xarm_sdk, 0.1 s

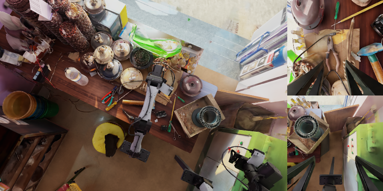R 275 -283 303, 48 0 -88, 0 -100 0, 98. L 490 262 136, 20 -28 -94, -97 11 -24, 51. Camera 234 277 1196, 14 6 -99, 41 -91 0
right.set_servo_cartesian([275.5, -283.0, 302.7, -179.9, -28.9, 0.0])
right.set_gripper_position(849)
left.set_servo_cartesian([490.5, 262.2, 136.3, -165.9, -14.5, -99.8])
left.set_gripper_position(439)

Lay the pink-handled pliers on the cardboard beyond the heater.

right.set_servo_cartesian([275.5, -282.9, 303.0, -179.9, -29.0, 0.0])
right.set_gripper_position(850)
left.set_servo_cartesian([493.0, 266.0, 140.2, -165.2, -13.9, -99.7])
left.set_gripper_position(450)
